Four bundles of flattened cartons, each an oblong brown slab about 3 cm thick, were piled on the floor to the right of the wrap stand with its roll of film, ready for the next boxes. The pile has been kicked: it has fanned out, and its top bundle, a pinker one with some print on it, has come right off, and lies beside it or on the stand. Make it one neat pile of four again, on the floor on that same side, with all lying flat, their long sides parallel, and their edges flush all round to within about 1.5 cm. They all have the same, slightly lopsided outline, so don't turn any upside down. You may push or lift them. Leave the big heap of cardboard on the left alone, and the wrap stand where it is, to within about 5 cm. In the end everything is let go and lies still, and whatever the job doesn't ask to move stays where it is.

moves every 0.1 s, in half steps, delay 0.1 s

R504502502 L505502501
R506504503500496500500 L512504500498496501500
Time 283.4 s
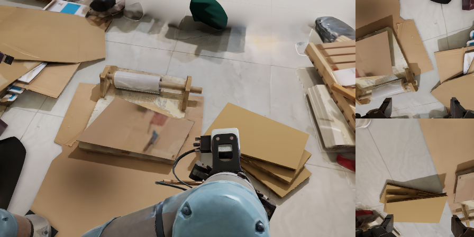C558 R526623283525588541414501551088 L372623375525587542414500551087

R527518515497488502500 L542516501495488503500
R546532524495478503500 L573528502491480505500
R574550540490464503493 L618544504487466505493
R597564553489454504493 L654558504483456507493
R614576561486446504489 L683568505479448507489
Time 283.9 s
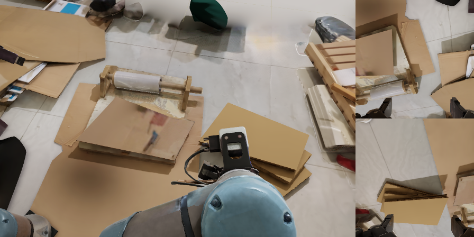C558 R531626286521589540410501544088 L380626375521589540410501544087

R624584567486440504489 L701576504477444508489
R630588570484438505490 L711580506476442507491
R633590571483436503492 L717578504475440505492
R634592573483436503491 L720580505475440505491
R634592573484434500492 L722580504474440503492
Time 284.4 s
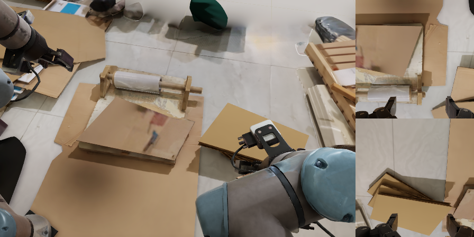C558 R549638295507593537401502515074 L410638376507594532401501517074

R636592572483434498491 L722580504475438501492
R636592572483434498492 L722582504474438499492
R636594572484436496490 L722582504475438496491
R637594574484436496491 L722582501474438494491
R636594572484436496491 L723584503473438493491
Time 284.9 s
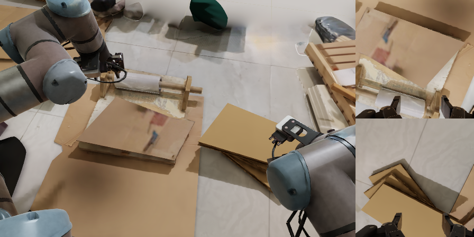C558 R570652306496596529402502480064 L443650377498598520401502484064

R636594572483434494492 L723584503474440492491
R636594572484434493491 L723584503473440490492
R636594572484434493492 L723584503475440489492
R636596572485434490491 L723584503476438486491
R636596572487436489491 L724584505478438485492
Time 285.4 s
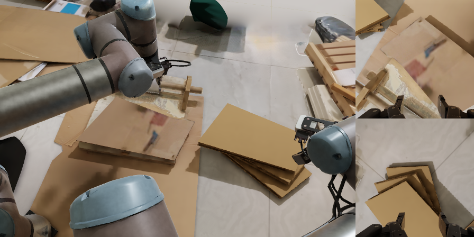C558 R590665317491598519414502449054 L476662378499600506411502454053

R636594572487436489491 L723582506478438482491
R633594571489436488492 L723582506480440481492
R620584565490442490492 L701574504483446482494
R607576558491448489493 L679566503484452484494
R580558544493462492500 L633550502489464488500
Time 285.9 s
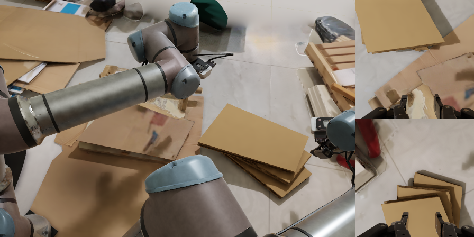C558 R611679327493599510436503423043 L509674379507600496430502428043

R557542532494472494500 L595534501492474491500
R534526520496484498500 L558520501495484496500
R518516511499490498500 L533512502498492497500
R508508507 L519506501
R504506502 L510502501
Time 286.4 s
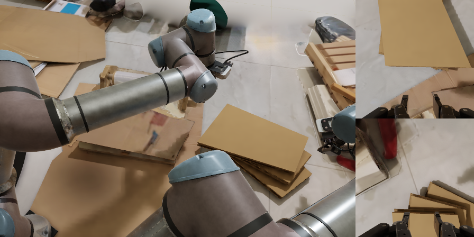C558 R619684332494600506447503415040 L522680379512599493441502420040

R501504502 L506500499
L504500500
hold
hold
hold
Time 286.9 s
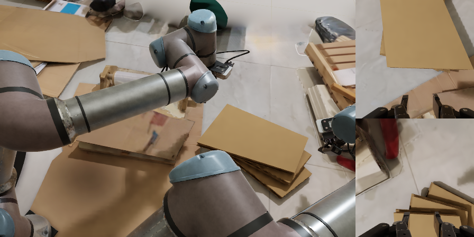C558 R619685332495600507448503415040 L523680379513599493441502419040

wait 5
R500506500 L501508497
R499512498 L502514496
R495546491500502500500 L508550486
R492578486 L515586478
R488612479500504500500 L519622468500502500500
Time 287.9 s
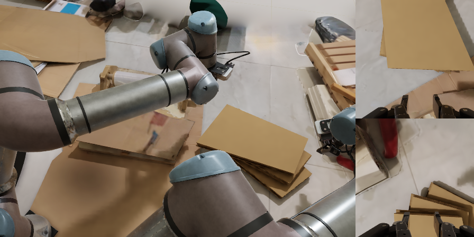C558 R619687332494600507448503415040 L524682379513599493441502419040

R485634474 L525648463500504500500
R486624476500506500500 L521636465
R485608478 L519618468
R486576487 L516582475
R485548495 L516552479
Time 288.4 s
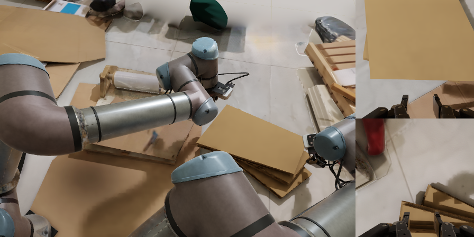C558 R617705329494600507446503416040 L527700374513599493440502420040

R478526506 L520530479
R471512514 L525516476
R472504516 L525508479
R477498516 L522504483
R485494511 L516502488
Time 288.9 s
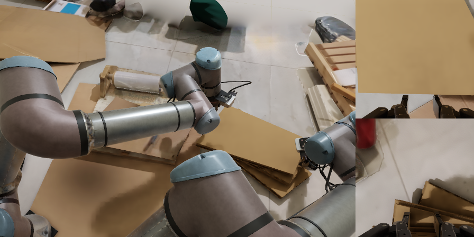C558 R613710329494600506445502416040 L531705371513599493439502421040

R491494508 L509502492
R494494506 L506500494
R494494506 L506500494
R494494506 L504500495
R496494505 L504500495
R496494505 L505500497
R496496505 L505500497
R496496505 L505500497
R496496505 L505498497
R496496505 L504498495
R496496505 L504498495
R496496505 L504498495
R493490504 L505494497
R493486504 L507490496500502500500
R493482488500508500500 L521484504500512500500
R494480473500518500500 L536480514498520501500
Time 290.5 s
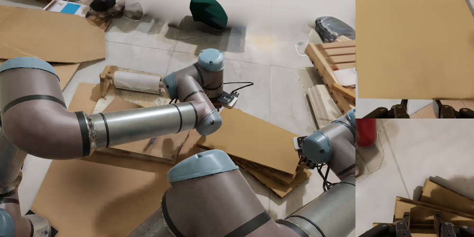C558 R613710330495600506445502417040 L532705370512599493439502421040

R493484451499530503500 L557484523498534501500
R492490438499540503500 L574488532498542501500
R490494443501536502500 L568492526497538499500
R490498455501530502500 L558496520497532499500
R491504473501520502500 L540504509499522498500
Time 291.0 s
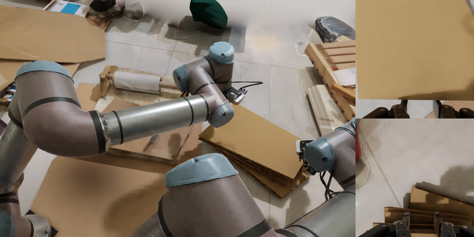C558 R612708322495600506433502426040 L539704374510599491428501431040

R492510486501512502500 L527512503499512498500
R494508497501506502500 L517512497499506498500
R494506501 L511510496
R504504495 L500506504
R512502489 L494504513
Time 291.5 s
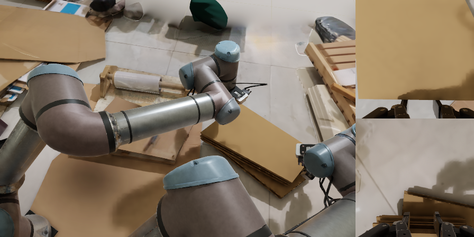C558 R612709319495600506428501430040 L542705376509599490423501436040

R513512486 L490514515
R516522484 L487526517
R514536485 L487548514
R511548491 L490566510
R503542498 L497558502
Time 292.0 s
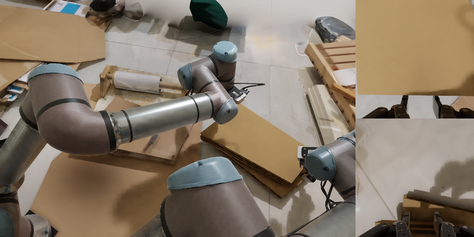C558 R613712318495600507428501430040 L541708377510599490423501436040

R498532504 L501546497
R488520511 L509530488
R481510520 L516518479
R483506519 L516510479
R487502514 L512506484
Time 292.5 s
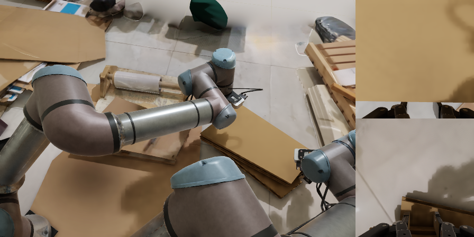C558 R613716318495600507428501430040 L542714377510599490423501436040

R492498509 L506500490
R492494507 L505496493
R489488493501506502500 L512490493498508501500
R486482480501510502500 L521484493498514501500
R479482452501522502500 L539484491498526501500
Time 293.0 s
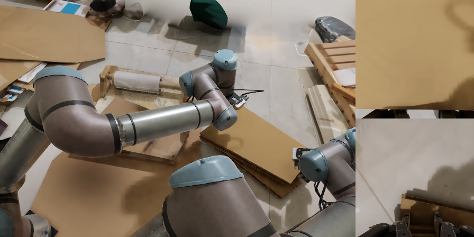C558 R612717319495600507428501431040 L542714376509599490423501436040

R473486428501532502500 L554488490498534501500
R472490426501534502500 L555492487498536501500
R473494433501532502500 L552496486498532501500
R479500455501522502500 L539504487499524498500
R485506474500514500500 L528510489499516498500
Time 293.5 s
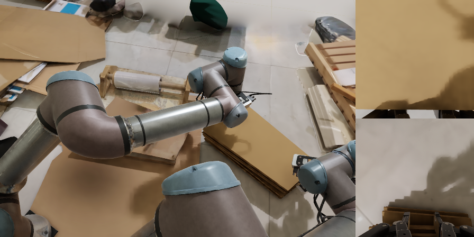C558 R609715309495600507418500442040 L548712376507599489414500449040

R491508489502508499500 L519512489499510498500
R494508497 L513510490
R505504488 L504508502
R513502479 L495506515
R521500467 L486506529
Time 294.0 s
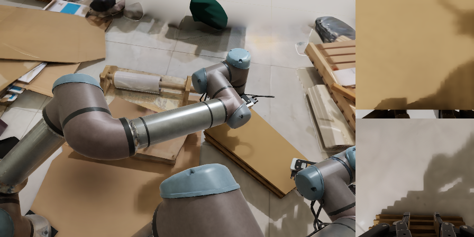C558 R608717306496600507416500446040 L550714376507599488412500453040

R527500459 L480506541
R524498465 L479504540
R517498474 L485502527
R510498485 L491502517
R507498492 L493500508
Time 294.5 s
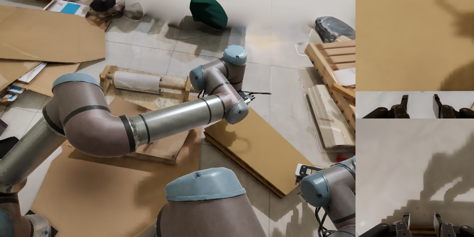C558 R610717301496600508416501446040 L548714380507599488411500454040

R504498495 L496500505
R503498498 L498500504
hold
hold
hold
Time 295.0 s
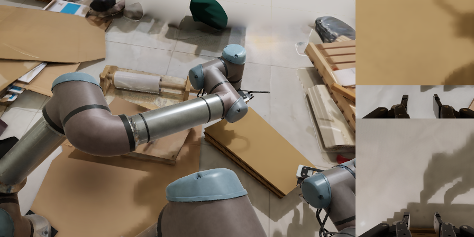C558 R611717301496600508416501446040 L548714381507599488411500454040

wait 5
R498492501 L501492497
R498482501 L501484497
R497442499 L499448498
R500402500 L502410499
R492366502 L491376501500498500500
R485344506500498500500 L480354502
R454364520500492500500 L434372506499492498500
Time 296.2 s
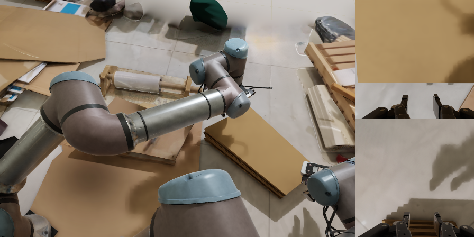C558 R611707301496600508416501446040 L548706381506599488411500454040

R425390534497488499500 L393394511499488498500
R392428548497482499500 L342430515500482496500
R368460560497478499500 L307460517500478496500
R349482566497476499500 L283478516500476496500
R337494570498474497500 L269490515500474496500
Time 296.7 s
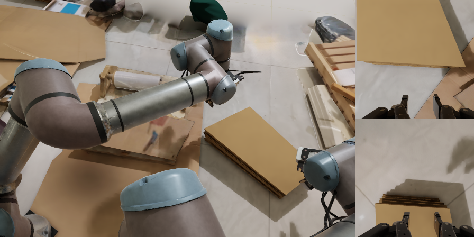C558 R599692306496600507419500441040 L531692382508599488415501448040

R334500572498474497500 L263496514500474496500
R331504574498474497500 L261498513500474496500
R329504575498474497500 L261500510500474496500
R327506576498474497500 L261500510500472496500
R325506577498474497500 L263500509500472496500
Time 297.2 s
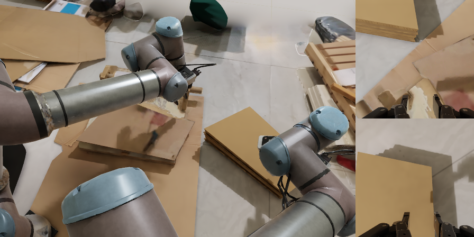C558 R575692317496600505428501430040 L496691385512599489423502437040

R325506577498474497500 L262500508500472496500
R324506578498474497500 L264502507500472496500
R324506578498474497500 L263502505499474494500
R322506579498474497500 L265502504501474495500
R320504580498474497500 L265500501501474495500
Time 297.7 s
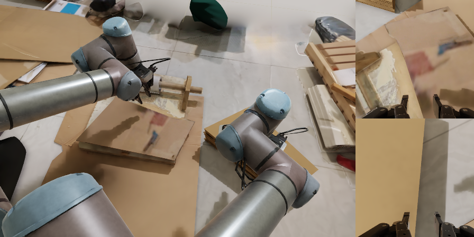C558 R549692330497600504438501421040 L460692386516598490433504426040

R320504580498474497500 L267500500501474495500
R318504581498474497500 L267500500501474495500
R327506576499476498500 L280500499500474496500
R336506571499476498500 L294502499500476496500
R371506556499482498500 L339500498501482497500
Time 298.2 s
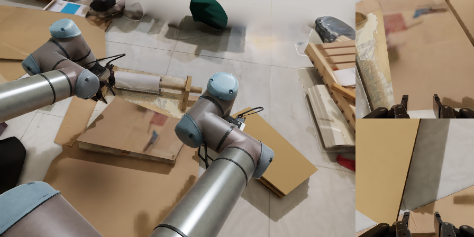C558 R522693342499600502450501414040 L426692387520598493443505418040

R404506541499486498500 L382500496501486497500
R441504525499492498500 L426500496501492497500
R465502515 L457500497
R482502508 L477500497
R490502503 L487500498
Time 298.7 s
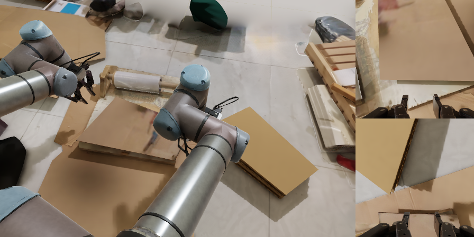C558 R508693348499600502455502410040 L409692387521598494449506414040

R497502502 L495498499
hold
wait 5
R499508498 L504510500
R498518497 L506520499
R493556488503500498500 L515562494
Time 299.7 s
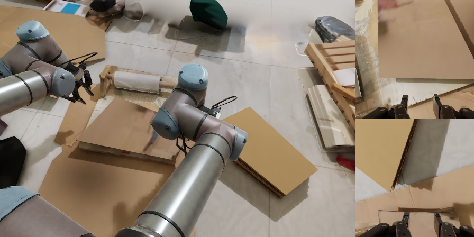C558 R507694348500600502456501410040 L408692387522597495450507414040

R488594479 L523602487
R483626475508500498500 L529634483
R480648470508500498500 L535656480
R482628473508500498500 L529636483
R485604478 L523610484
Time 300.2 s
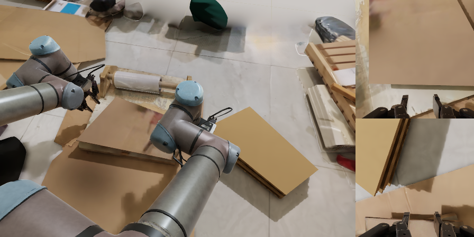C558 R506708346501600505456504410040 L411706385522597495450507414040

R481568488 L525572483
R476540498 L528544481
R469522506 L534524478
R463510512 L537512476
R469506511 L530506480
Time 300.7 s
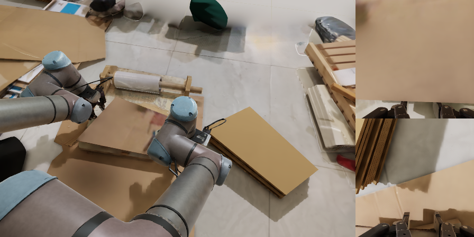C558 R503718345501600507456506411040 L416717382522597495450507414040

R477502508 L522504485
R488500507 L512500493
R491498505 L509498495
R490472503 L509472495
R490446503 L507446496
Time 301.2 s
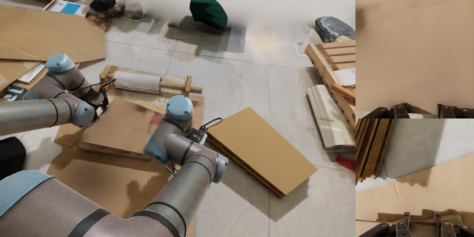C558 R501718346502600506455506411040 L418718381521598495450507414040

R490398503 L507398496
R490354503 L508356498
R490346503 L508346498
R489346502 L508348498
R489384502 L508386498
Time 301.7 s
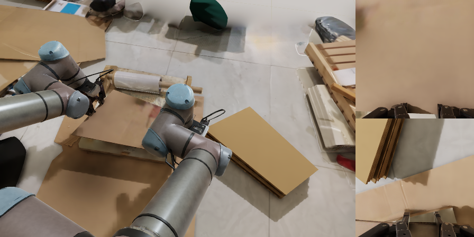C558 R501704346502600506455506411040 L418703381521598495450506414040

R491420501 L510420497
R512452493501502502500 L533452497500504500500
R532474484501504502500 L558472497500506500500
R575488466502510503500 L610484495500512500500
R611496452502516503500 L653490493500518500500
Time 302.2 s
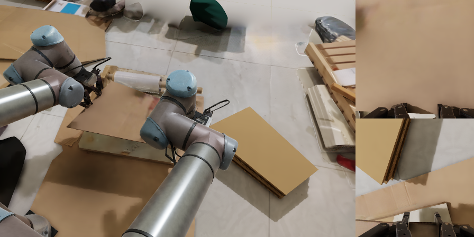C558 R503692345502600506455506411040 L420691381521598495449506414040

R640500438502520503500 L690494493499522503500
R658502430503524505500 L712494491501526502500
R668504427503526505500 L727494489501526502500
R673504424505526504500 L733494488501528502500
R674504425505526504500 L737494486501528502500
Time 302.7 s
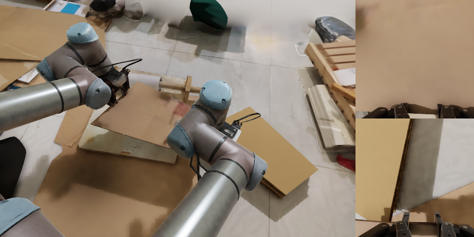C558 R525692336502600506445506417040 L447690381519598493440506420040

R674506425505526504500 L738494485501528502500
R675506427505526504500 L740496484501528502500
R675504427505526504500 L741496482501528502500
R673504428505528504500 L741496482501528502500
R673504428505528504500 L743496481501528502500
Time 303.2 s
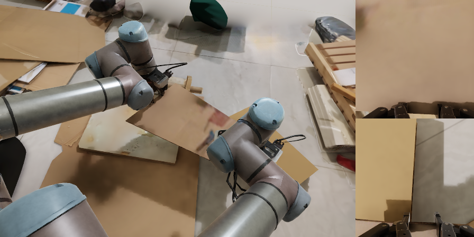C558 R552693324501600508434507425040 L481689380516598492429506430040

R671506429505528504500 L743496481503528501500
R670506430505526504500 L743496478503528501500
R670506430505526504500 L743496478503528501500
R668506431505526504500 L744496475503528501500
R661506435505526504500 L733498477501528502500
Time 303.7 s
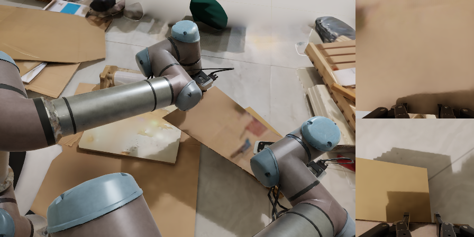C558 R579693313501600509424507436040 L517688378514599491420506441040

R652506440504524502500 L723498475501526502500
R619504455504520502500 L676500477501522502500
R588504468504514502500 L634502481501516502500
R554502481501508502500 L585502483500510500500
R527502491 L550504487500506500500
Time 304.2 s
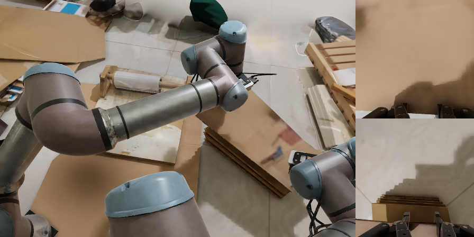C558 R600694304502599510417507445040 L546687376512599491413506450040

R512500497 L528502489
L517502490
L511502491
R496500505 L508502491
R496502505 L507502492
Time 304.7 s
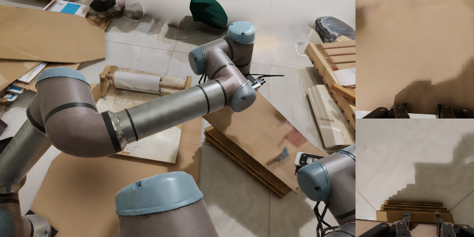C558 R603694303502599510416507446040 L550687376512599491413506452040

R496502505 L507502492
R496502505 L507502492
R496500505 L507502492
R496500505 L507504492
R496500505 L507504492
R496500505 L507504492
R496500505 L507504492
R496500505 L507502492
R496504505 L507506492
R494508506 L507510492
R494522506 L507526492
R494538506 L505540493
R493548504 L505552493
R493554504 L505556493
R493544504 L505546493
